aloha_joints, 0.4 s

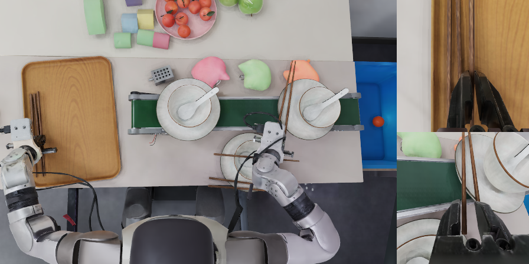R joints -4 -72 13 -34 88 36 -63, 262 -281 120, 67 -40 -62, -22 -91 35, 16. L joints -8 57 12 19 -38 55 -20, 249 383 23, 48 6 -87, 13 -99 0, 5. Camera 162 1 934, 12 -8 -99, 0 -100 8
[-0.139, 1.003, 0.202, 0.328, -0.669, 0.957, -0.341, 0.06, -0.076, -1.249, 0.227, -0.602, 1.544, 0.621, -1.105, 0.18]

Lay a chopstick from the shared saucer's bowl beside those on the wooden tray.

[-0.148, 0.994, 0.181, 0.366, -0.653, 0.925, -0.358, 0.00, -0.083, -1.215, 0.262, -0.543, 1.469, 0.603, -1.043, 0.20]
